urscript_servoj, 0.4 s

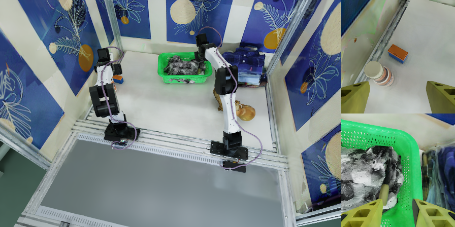R joints 27 133 129 -45 18 2, 566 -86 181, 68 -1 -73, 22 -95 22, 33. L joints 26 64 51 -30 2 2, 306 443 205, 67 28 -69, 39 -92 0, 64. Camera -502 -85 981, 58 12 -81, 20 -98 0
servoj([0.4728, 2.3293, 2.2459, -0.7778, 0.3217, 0.0274]) # right
rq_move(164) # right
servoj([0.4465, 1.1098, 0.8874, -0.5182, 0.0400, 0.0378]) # left
rq_move(78) # left

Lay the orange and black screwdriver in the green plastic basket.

servoj([0.4743, 2.3436, 2.2642, -0.7790, 0.3221, 0.0356]) # right
rq_move(76) # left
